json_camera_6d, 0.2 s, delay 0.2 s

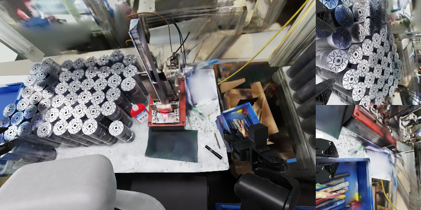R 301 112 733, -15 -35 93, 96 -26 6, 7. L -618 120 726, 57 -42 71, 81 42 -40, 92. Camera 905, -20 -40 -90
{"right": {"position": [0.301, 0.112, 0.733], "rotation": [-0.218, -0.901, -0.374, 0.964, -0.258, 0.060], "gripper": 0.007}, "left": {"position": [-0.618, 0.120, 0.726], "rotation": [0.132, -0.803, -0.582, 0.813, 0.423, -0.400], "gripper": 0.092}}

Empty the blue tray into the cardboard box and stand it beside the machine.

{"right": {"position": [0.354, 0.035, 0.763], "rotation": [0.275, -0.853, -0.445, 0.961, 0.261, 0.094], "gripper": 0.000}, "left": {"position": [-0.618, 0.120, 0.726], "rotation": [0.132, -0.803, -0.582, 0.813, 0.423, -0.400], "gripper": 0.092}}
